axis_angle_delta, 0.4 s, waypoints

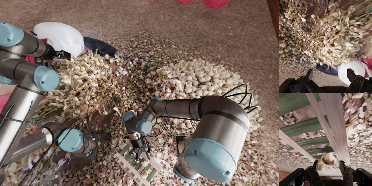R -82 -50 187, -70 -32 -64, 51 -85 -12, 59. L 377 412 579, 50 1 -87, -1 100 0, 87. Camera -142 -22 1130, 50 1 -87, 2 -100 0

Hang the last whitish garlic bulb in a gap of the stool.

right position: 6.9 2.2 5.0; rotation: 0.92 0.11 0.38 15.8; gripper: 8.1
